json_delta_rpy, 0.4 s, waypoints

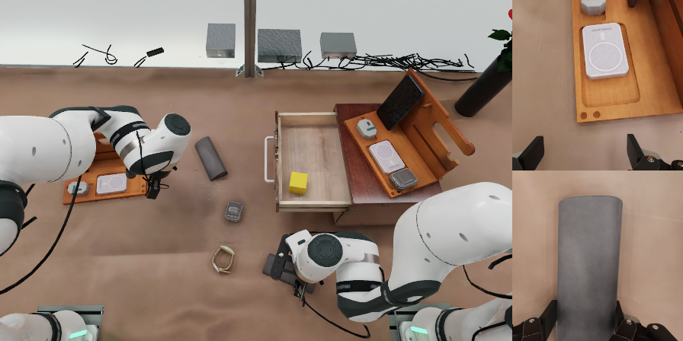R 158 -154 11, 0 1 -100, 94 -35 0, 63. L 453 330 57, -4 46 -89, 100 5 -2, 88. Camera 14 7 1021, 45 -3 -89, -1 -100 2

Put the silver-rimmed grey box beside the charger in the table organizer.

{"right": {"position": {"x": -1.0, "y": -1.8, "z": -2.0}, "rotation": {"roll": -0.3, "pitch": 0.1, "yaw": 0.1}, "grip": 0.27}, "left": {"position": {"x": -43.3, "y": -163.9, "z": 26.1}, "rotation": {"roll": -8.7, "pitch": -0.7, "yaw": -8.9}}}
